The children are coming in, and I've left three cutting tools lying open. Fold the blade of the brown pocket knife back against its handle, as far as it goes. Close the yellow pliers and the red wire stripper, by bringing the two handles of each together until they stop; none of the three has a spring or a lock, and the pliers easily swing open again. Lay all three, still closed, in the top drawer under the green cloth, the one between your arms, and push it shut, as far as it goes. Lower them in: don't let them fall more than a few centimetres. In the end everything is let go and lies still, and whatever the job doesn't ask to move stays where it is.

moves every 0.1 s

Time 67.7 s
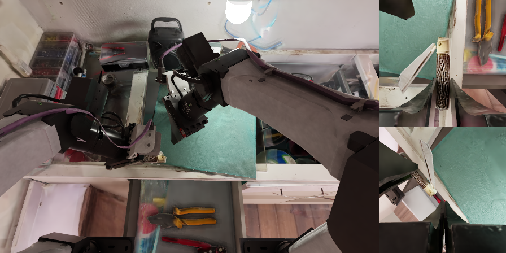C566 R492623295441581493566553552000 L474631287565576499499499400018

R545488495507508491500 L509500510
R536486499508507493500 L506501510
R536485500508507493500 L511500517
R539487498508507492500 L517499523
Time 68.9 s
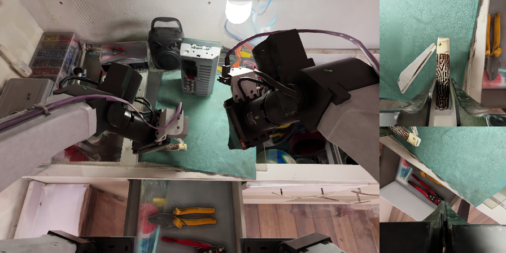C566 R525612289458589516584532543000 L487633296566575497499498400018

R548489492505508489500 L500517511502499502490
R539490494505506490500 L499517507
R539490492504506490500 L497517504
R542490491504506489500 L497517502500499503490
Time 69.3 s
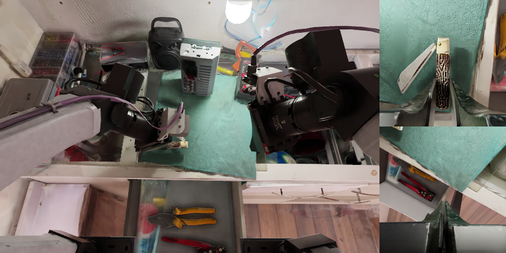C566 R536609287465591522589525538000 L488635298566575499499500400018

R549489490504508488500 L497517501499499503490
R539490492504505489500 L496516501499499503490
R539490491503505489500 L496514501499499503490
R541489491503505489500 L496513501499499503490
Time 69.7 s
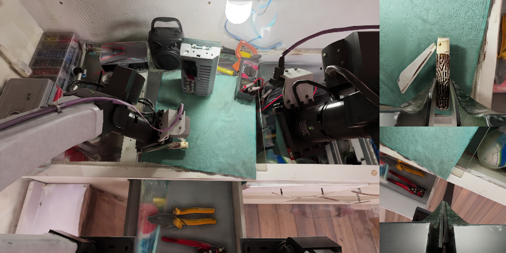C566 R547607284474593526593517532000 L488637298566575499499500400018

R549486491504507488500 L496513500499499503490
R538486494504505489500 L496513500499499503490
R535485495504504489500 L496512499499499503490
R535483497505503489500 L496511500499499503490
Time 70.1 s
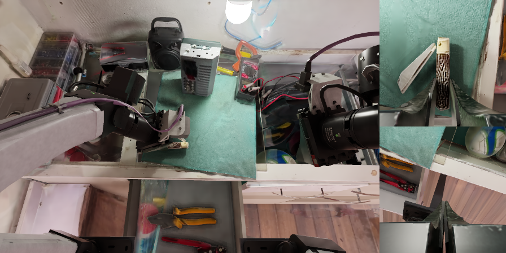C566 R558606280482595527596511526000 L488637298566575500499500400018

R529483500505503491500 L496511500499499503514
R520483502506502492500 L496510500499499503512
R511486504505500494500 L496509499499500503511
R509488504505500495500 L496506499
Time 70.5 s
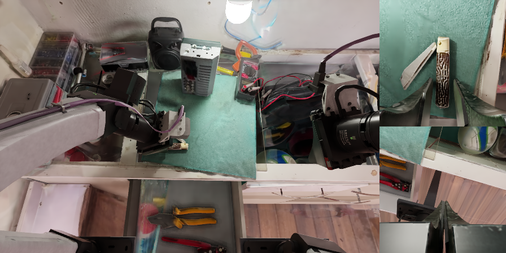C566 R562604279485595528597508524000 L487639298565576499500500400030

R508488505505501495500 L497504499
R508488505505501495500 L498502499
R507489505504501496500
R505493504503501497500
